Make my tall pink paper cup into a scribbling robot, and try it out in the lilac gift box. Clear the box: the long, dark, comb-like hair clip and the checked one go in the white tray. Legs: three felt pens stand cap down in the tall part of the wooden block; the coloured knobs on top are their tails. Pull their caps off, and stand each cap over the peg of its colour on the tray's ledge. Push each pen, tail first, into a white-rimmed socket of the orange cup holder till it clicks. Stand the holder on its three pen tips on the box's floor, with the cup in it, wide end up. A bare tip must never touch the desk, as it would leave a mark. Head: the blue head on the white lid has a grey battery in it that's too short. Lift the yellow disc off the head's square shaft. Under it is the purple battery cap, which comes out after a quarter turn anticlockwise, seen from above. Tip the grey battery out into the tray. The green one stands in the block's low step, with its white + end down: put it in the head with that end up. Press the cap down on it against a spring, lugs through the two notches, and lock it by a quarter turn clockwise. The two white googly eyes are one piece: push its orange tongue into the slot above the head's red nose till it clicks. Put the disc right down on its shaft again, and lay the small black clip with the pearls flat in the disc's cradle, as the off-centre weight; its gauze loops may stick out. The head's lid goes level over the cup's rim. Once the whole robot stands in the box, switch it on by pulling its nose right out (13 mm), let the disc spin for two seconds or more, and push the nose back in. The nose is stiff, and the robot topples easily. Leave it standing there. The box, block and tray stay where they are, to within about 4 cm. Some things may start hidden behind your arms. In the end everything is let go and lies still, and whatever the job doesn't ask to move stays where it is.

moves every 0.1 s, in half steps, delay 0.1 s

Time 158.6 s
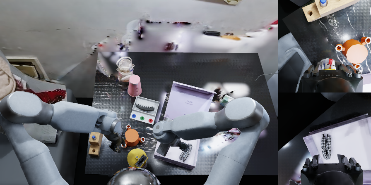C561 R559813344539592505423530557052e592682332 L480809339516598491547500588035e403670330

R503500496e494494501
R503500496
hold
hold
hold
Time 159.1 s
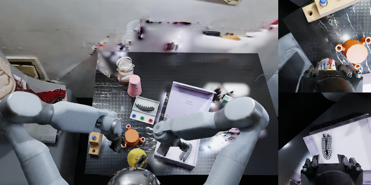C561 R559814343540592505423530557052e592682332 L480809339516598491547500588035e403670330

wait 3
R512528498499506498500
R523554497499508498500
R523550497497508499500
R521542500
R518540504
